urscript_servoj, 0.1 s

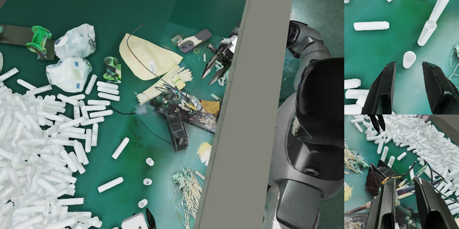R joints -10 -63 -18 -32 47 11 58, 232 -95 240, 30 92 -25, 92 -22 33, 18. L joints -9 75 17 4 -29 32 -69, 272 286 116, 46 -50 -73, -74 -68 0, 30. Camera 224 182 705, 12 -30 -95, -93 -37 0
servoj([-0.1679, -1.0953, -0.3069, -0.5573, 0.8143, 0.1935, 1.0169]) # right
rq_move(199) # right
servoj([-0.1638, 1.3113, 0.2887, 0.0740, -0.5019, 0.5671, -1.2028]) # left
rq_move(163) # left

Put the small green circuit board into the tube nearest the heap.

rq_move(197) # right
servoj([-0.0436, 1.3825, 0.4873, 0.0987, -0.5366, 0.5622, -1.3333]) # left
rq_move(160) # left
